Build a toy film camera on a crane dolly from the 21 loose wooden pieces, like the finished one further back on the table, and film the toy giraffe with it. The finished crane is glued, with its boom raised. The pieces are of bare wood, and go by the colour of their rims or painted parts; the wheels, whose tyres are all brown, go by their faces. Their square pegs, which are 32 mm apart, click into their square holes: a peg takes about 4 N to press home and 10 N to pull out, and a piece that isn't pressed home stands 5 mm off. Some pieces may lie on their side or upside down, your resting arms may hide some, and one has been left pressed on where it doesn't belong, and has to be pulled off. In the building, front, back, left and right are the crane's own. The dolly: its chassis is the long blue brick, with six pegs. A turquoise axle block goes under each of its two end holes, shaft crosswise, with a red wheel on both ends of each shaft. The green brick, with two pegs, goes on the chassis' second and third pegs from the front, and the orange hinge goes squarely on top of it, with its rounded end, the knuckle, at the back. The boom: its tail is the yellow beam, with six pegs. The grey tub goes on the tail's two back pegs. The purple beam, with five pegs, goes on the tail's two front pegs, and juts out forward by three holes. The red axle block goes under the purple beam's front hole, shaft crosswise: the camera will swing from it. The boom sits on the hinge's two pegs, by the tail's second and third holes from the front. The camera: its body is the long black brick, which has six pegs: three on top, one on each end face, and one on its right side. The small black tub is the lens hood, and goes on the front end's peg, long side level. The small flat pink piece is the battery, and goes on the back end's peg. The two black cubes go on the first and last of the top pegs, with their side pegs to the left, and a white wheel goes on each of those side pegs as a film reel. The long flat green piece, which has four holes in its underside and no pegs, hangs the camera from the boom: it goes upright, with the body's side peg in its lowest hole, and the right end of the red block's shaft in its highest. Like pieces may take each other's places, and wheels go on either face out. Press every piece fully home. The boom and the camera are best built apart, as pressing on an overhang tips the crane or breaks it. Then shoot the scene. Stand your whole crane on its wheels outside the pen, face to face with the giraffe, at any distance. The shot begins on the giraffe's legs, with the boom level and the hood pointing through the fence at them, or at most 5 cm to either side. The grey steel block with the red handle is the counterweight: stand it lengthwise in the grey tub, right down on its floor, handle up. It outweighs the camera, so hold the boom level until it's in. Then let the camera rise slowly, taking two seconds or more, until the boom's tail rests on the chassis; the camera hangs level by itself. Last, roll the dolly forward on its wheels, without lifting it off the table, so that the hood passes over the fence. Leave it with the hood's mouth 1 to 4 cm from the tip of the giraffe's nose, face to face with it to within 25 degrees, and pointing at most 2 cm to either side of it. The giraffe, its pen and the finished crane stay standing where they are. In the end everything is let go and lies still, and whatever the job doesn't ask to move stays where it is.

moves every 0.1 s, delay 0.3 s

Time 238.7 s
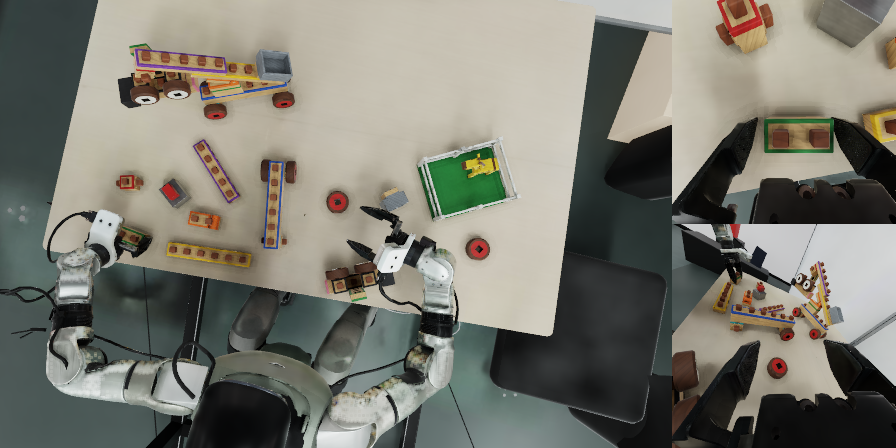C586 R508697265412520543531455584071e543688199 L385731263517587546594500465082e391674203

hold
hold
hold
L500500500500500500460
L500500500500500500460
L500500500500500500460
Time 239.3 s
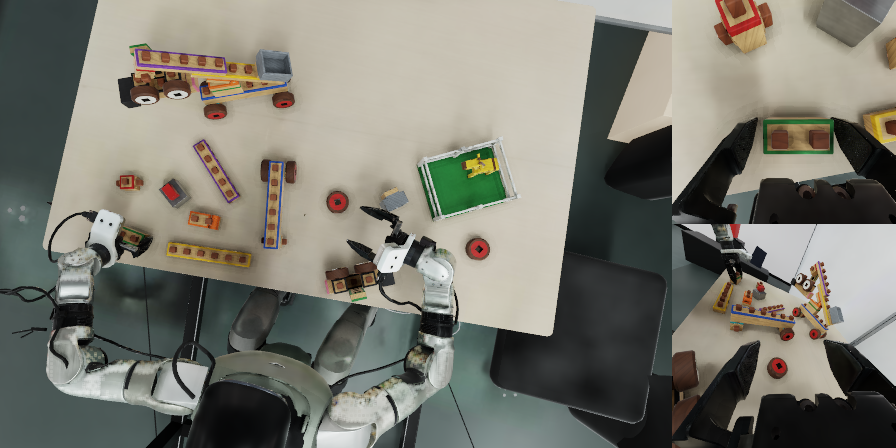C586 R508697265412520543531455584071e543688199 L385731263517587546594500465082e391674203

L500500500500500500460
L500499500500500500460
L500500500500500500460
L500485500
L500471499500501499490
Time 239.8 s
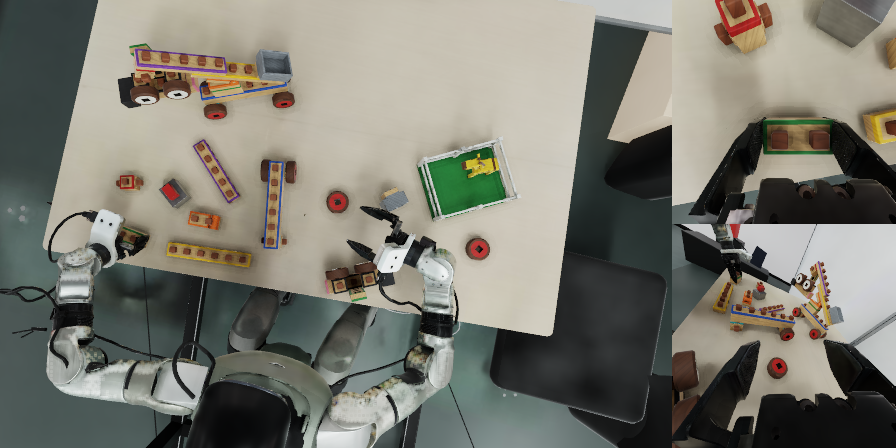C586 R508697265412520543531455584071e543688199 L385731263517587546594500465063e391673203

L504460516501505495490
L507456535503509490490
L508467539502510489490
L505487525497509491490
L502505511492508496490
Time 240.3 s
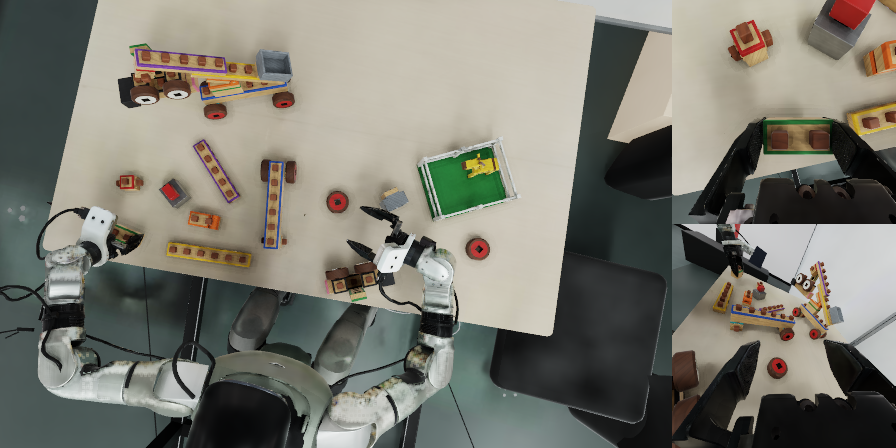C586 R508697265412520543531455584071e543688199 L387718270524584548591498458063e392670207

L509507504491510498490
L519503501493512498490
L527499503496513497490
L533496503498514497490
L536494504500515497490
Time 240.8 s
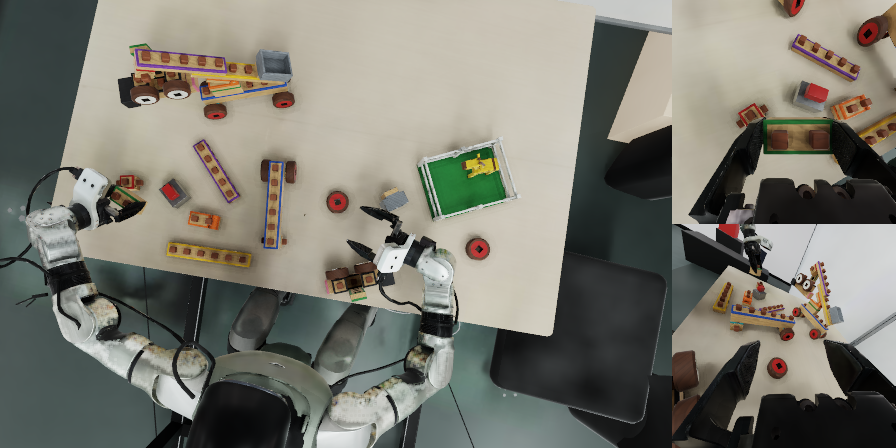C586 R508697265412520543531455584071e543688199 L395712281544579543582485444063e398672222

L539493503500515497490
L542492503501516497490
L542492502501516498490
L542492501502516498490
L543492501502516499490
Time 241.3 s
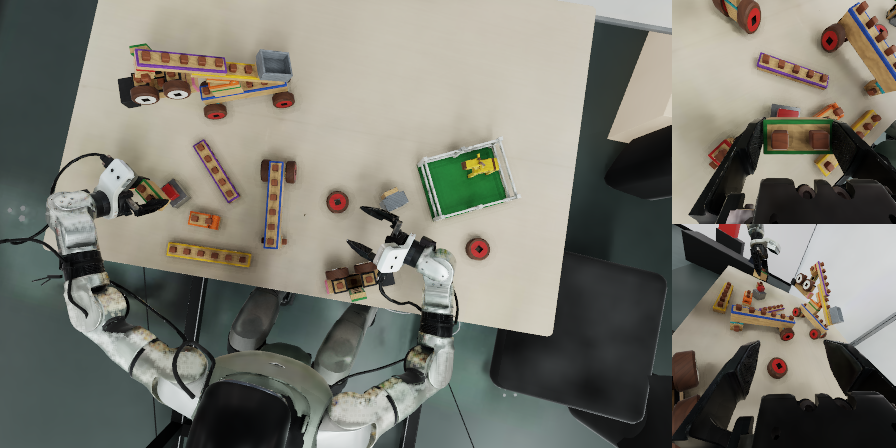C586 R508697265412520543531455584071e543688199 L410710284556576532568480429063e401672227

L543492500503517500490
L542492500503517501490
L541493499503516502490
L542493499504516503490
L540493498504516503490
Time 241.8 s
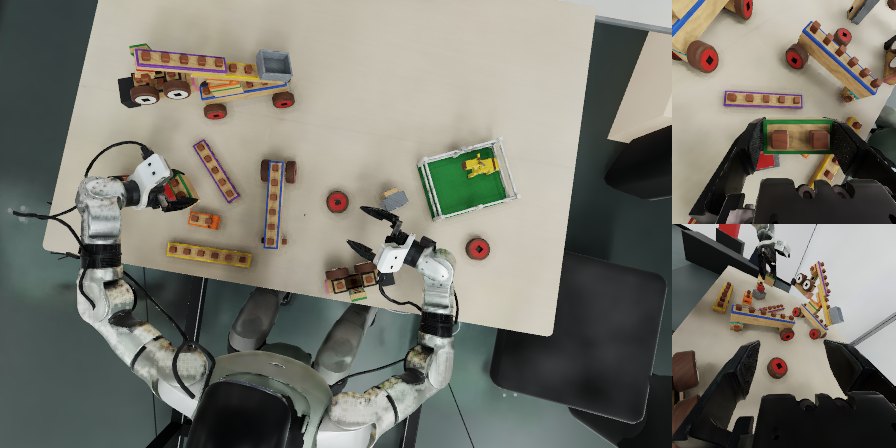C586 R508697265412520543531455584071e543688199 L428707284564574520548482414063e404673230

L540493499505516504490
L541493499505516505490
L538493499505515505490
L537493499505515506490
L538493499506515507490
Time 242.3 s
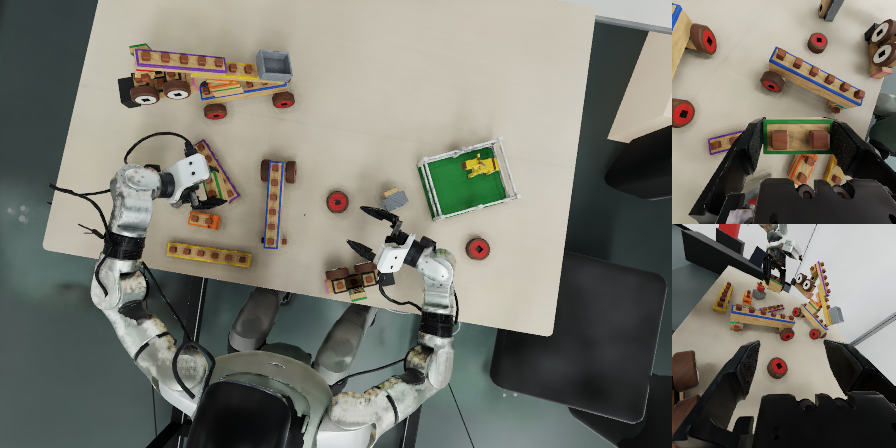C586 R508697265412520543531455584071e543688199 L446704284564576510528489405063e410673236

L535494499506513507490
L532495500507512508490
L530495500507511508490e520487510
L529495501507511508490e520486509
L520497500505508506490
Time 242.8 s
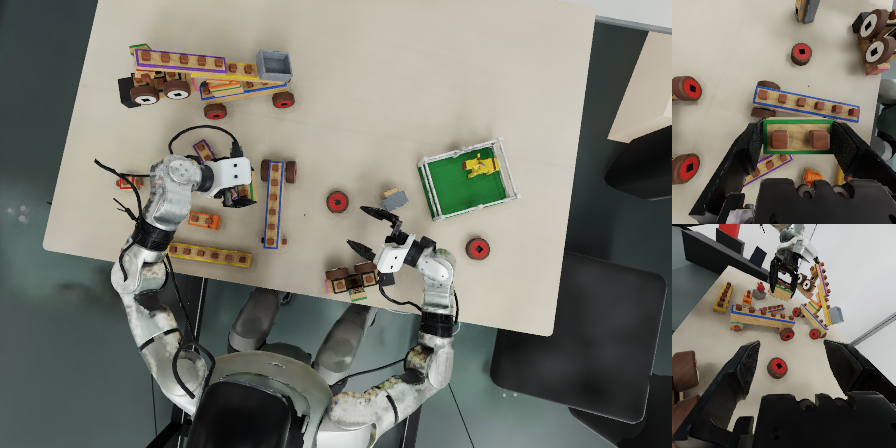C586 R508697265412520543531455584071e543688199 L461703284559581502508497400063e418671241

L514504499503506503490
L508506501503504502490
L507507502503503501490
L505507502502502501490
L505505502503502501490
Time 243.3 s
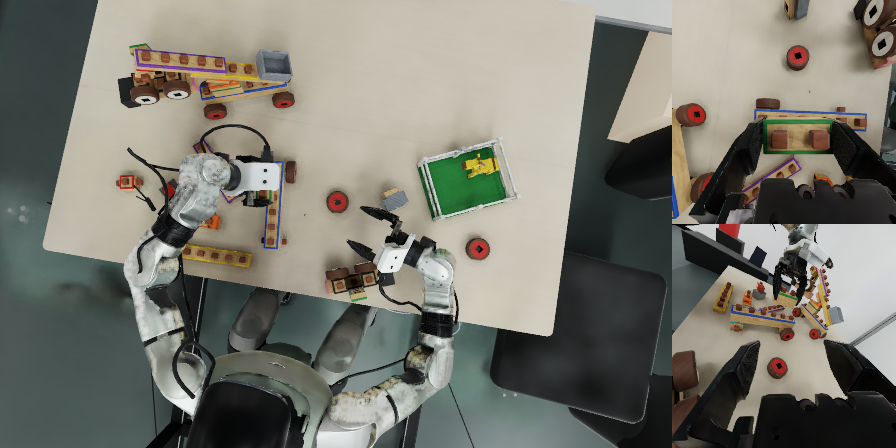C586 R508697265412520543531455584071e543688199 L469704284552586502497503400063e424669244

L505505502503502501490
L505505501503503501490
L505504501502503501490
L504501501502502501490
L503499501
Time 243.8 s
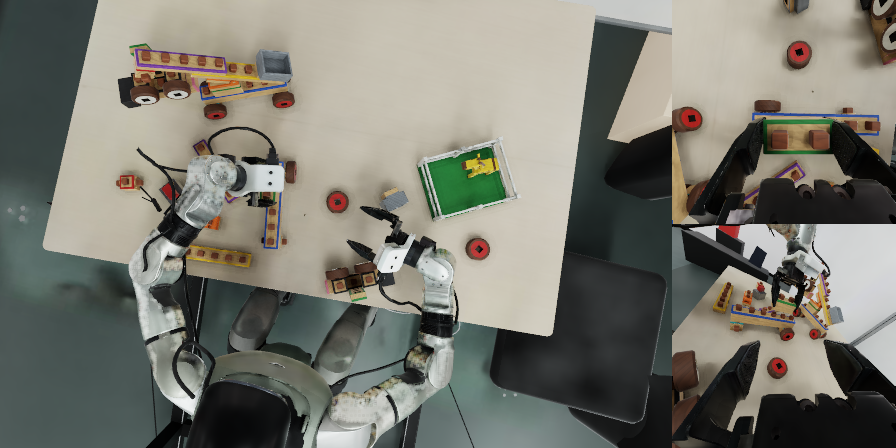C586 R508697265412520543531455584071e543688199 L470708285551586502496505400063e424671244

L503497501
L503496500
L503496500
L503496500
L503496501
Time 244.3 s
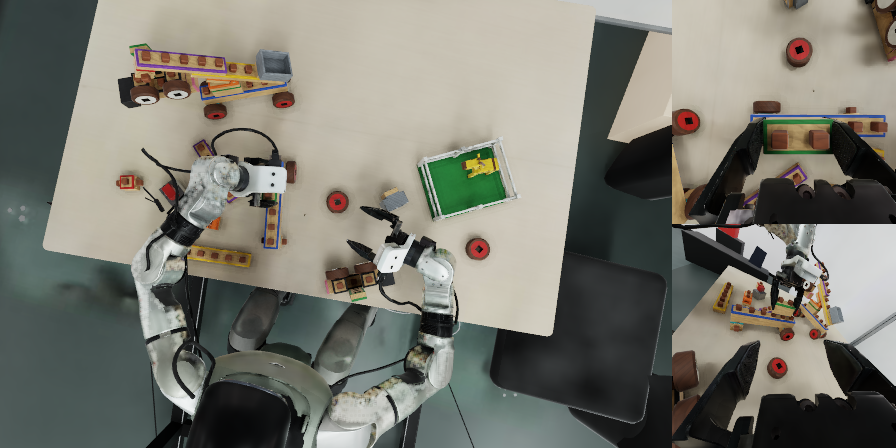C586 R508697265412520543531455584071e543688199 L470709285550587502495505400063e425672244

L503496501
L502497501
hold
hold
hold
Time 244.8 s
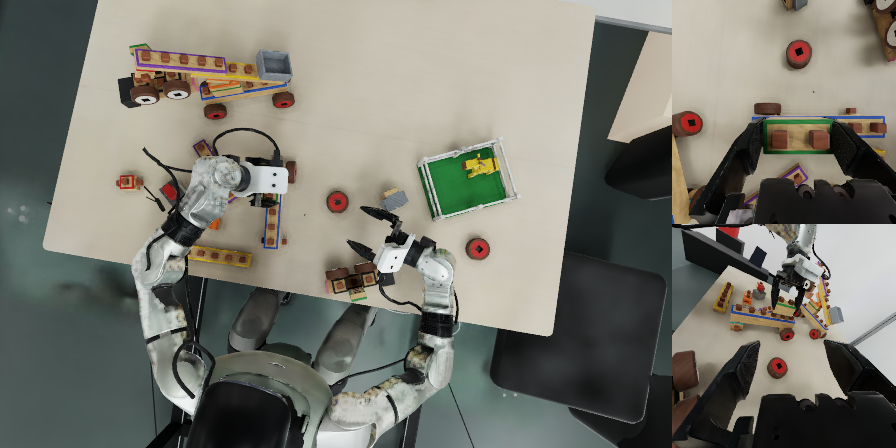C586 R508697265412520543531455584071e543688199 L471709285550587502494506400063e425671244

hold
L499503498
L499506497500500501490
L499506496
L499505497
L498503498
L498503499
L498503499
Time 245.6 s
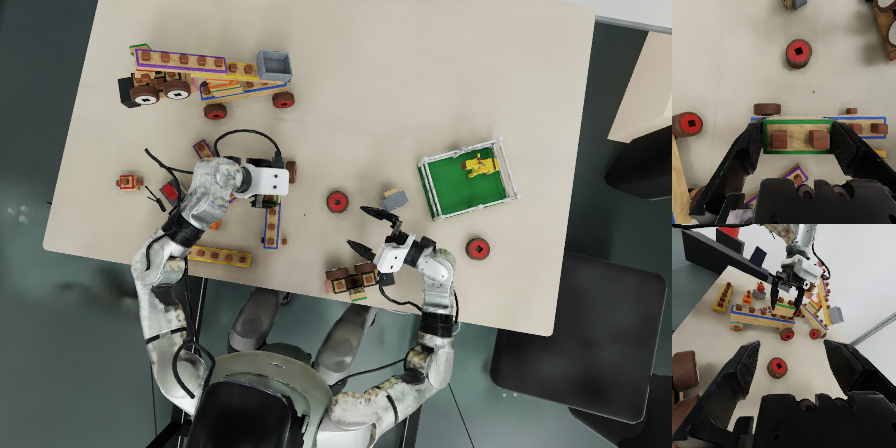C586 R508697265412520543531455584071e543688199 L471709284549587503494507400063e425672244

L499503499
L500502499
hold
hold
hold
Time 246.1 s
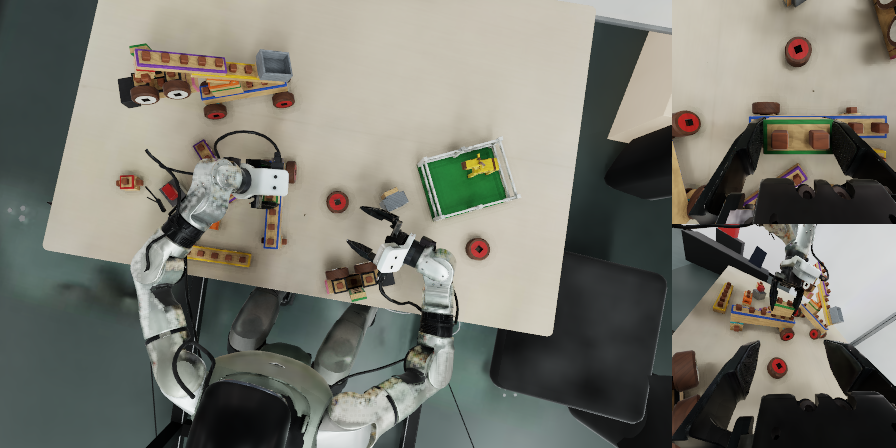C586 R508697265412520543531455584071e543688199 L471710284549587503494507400063e425672244

hold
L500499500
hold
L500501500
L500502500
L500504500
L500504500
L500503500
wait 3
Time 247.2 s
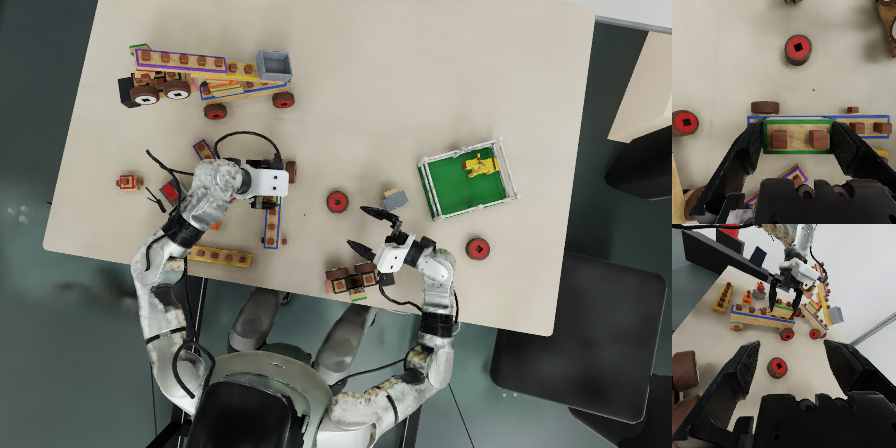C586 R508697265412520543531455584071e543688199 L470711284549587503494507400063e424672244

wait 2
L499507499499499501490
L496514498498499502490
L495518497498498503490
L493522496498498504490
L493520496497498504490
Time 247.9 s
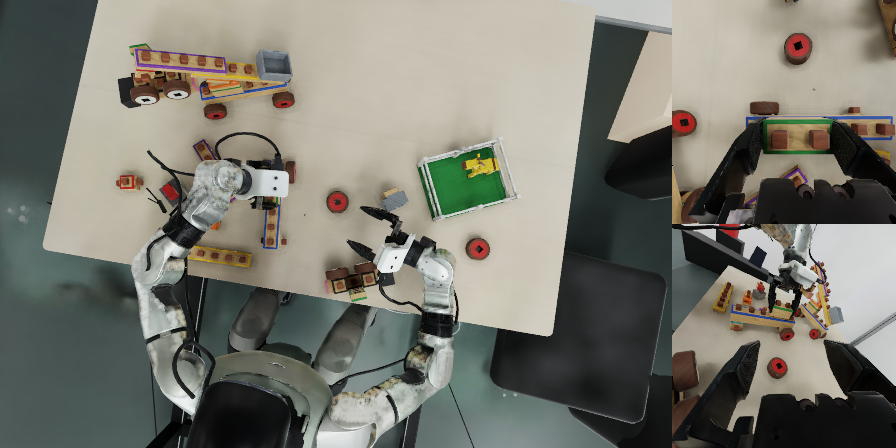C586 R508697265412520543531455584071e543688199 L470712284549587503494507400063e424673244

L494516496495499504490
L494516497493498503490
L495516496495499503490
L495516494496499504490
L498505495499500502490
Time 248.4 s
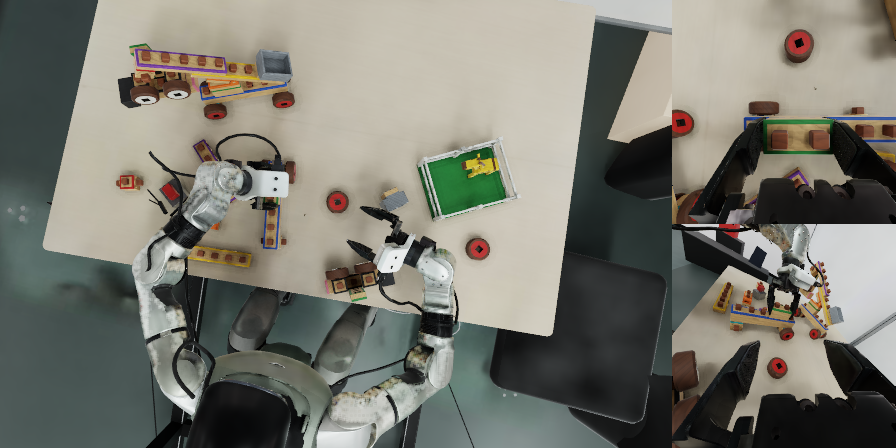C586 R508697265412520543531455584071e543688199 L470714285549587503494507400063e424674244

L502495498501501500490
L502496498
L501499498
L501499498
L501499499
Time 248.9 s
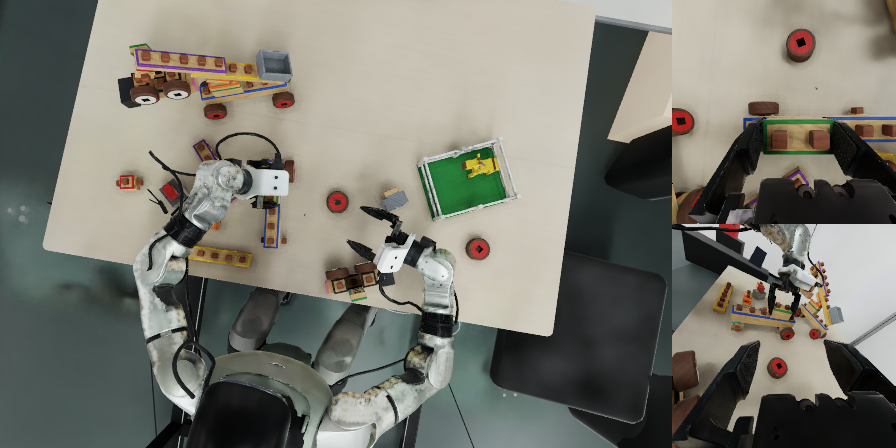C586 R508697265412520543531455584071e543688199 L470714284549587503495507400063e425674244

hold
hold
L500499500500500500520
L500499500500500500520
L500499500500500500517
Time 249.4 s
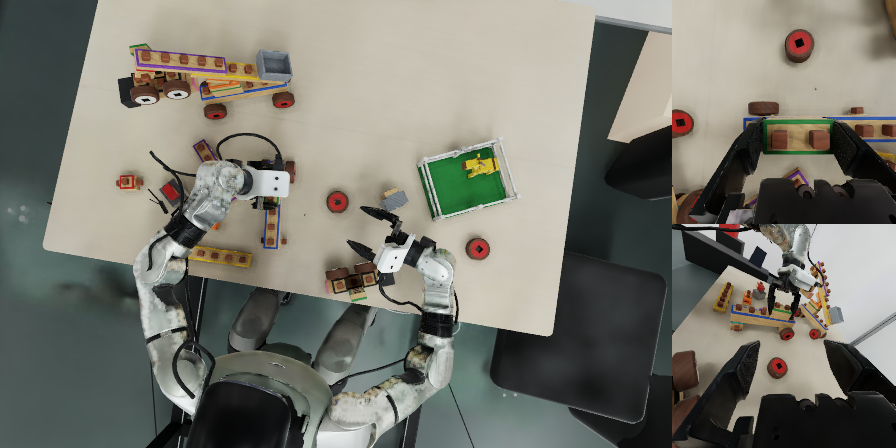C586 R508697265412520543531455584071e543688199 L470714284549587503494507400063e425674244

hold
hold
hold
hold
R513505497497507502500 L494487500501501500500
